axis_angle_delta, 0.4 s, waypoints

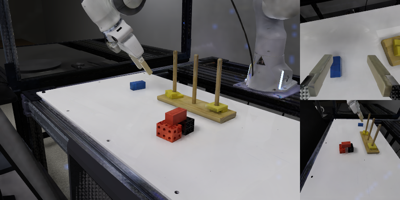R 423 -276 96, -60 9 -80, 20 98 -4, 71. Camera 1068 589 352, -58 -74 -34, -79 62 0

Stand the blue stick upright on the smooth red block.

position: -0.1 -4.5 -3.5; rotation: 0.44 0.85 0.30 8.8; gripper: 7.3
